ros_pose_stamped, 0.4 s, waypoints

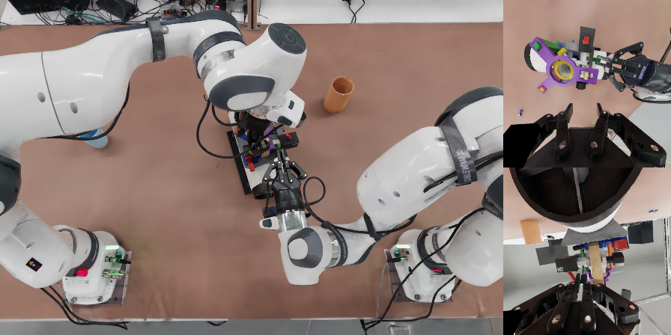R 252 -66 247, 99 13 1, -13 98 13, 8. L 251 32 323, -6 21 -98, -91 -42 -3, 52. Camera -87 14 1038, 35 0 -94, -1 -100 0
right_pose: {position: {x: 0.2522, y: -0.0661, z: 0.2474}, orientation: {x: 0.000, y: 0.704, z: 0.095, w: 0.704}}
right_gripper: {position: 0.0082}
left_pose: {position: {x: 0.2505, y: 0.0324, z: 0.3231}, orientation: {x: -0.838, y: 0.535, z: 0.084, w: 0.072}}
left_gripper: {position: 0.0517}

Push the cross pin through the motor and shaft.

right_pose: {position: {x: 0.2565, y: -0.0642, z: 0.2420}, orientation: {x: 0.000, y: 0.702, z: 0.099, w: 0.705}}
right_gripper: {position: 0.0000}
left_pose: {position: {x: 0.2508, y: 0.0325, z: 0.3231}, orientation: {x: -0.838, y: 0.535, z: 0.084, w: 0.073}}
